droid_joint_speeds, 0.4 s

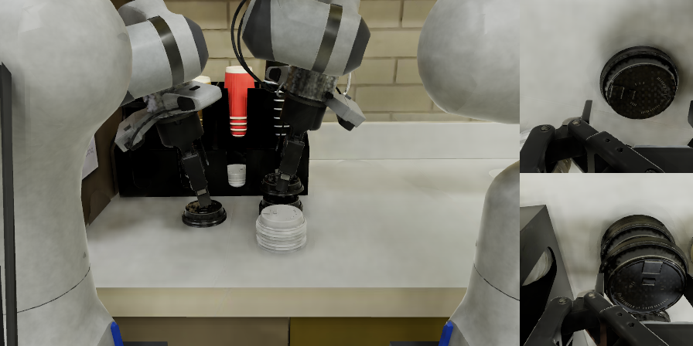R joints 1 8 23 -147 29 160 -89, 425 -18 69, 2 25 -97, -100 9 0, 75. L joints -23 4 9 -155 -43 160 101, 406 132 47, 6 -23 -97, 97 26 0, 87. Camera -322 14 352, 94 1 -34, 1 -100 -1

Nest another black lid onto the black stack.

[0.00, 0.04, 0.00, 0.00, 0.00, 0.03, -0.01, 0.60, 0.01, 0.10, -0.04, 0.03, -0.17, 0.05, 0.14, 0.00]
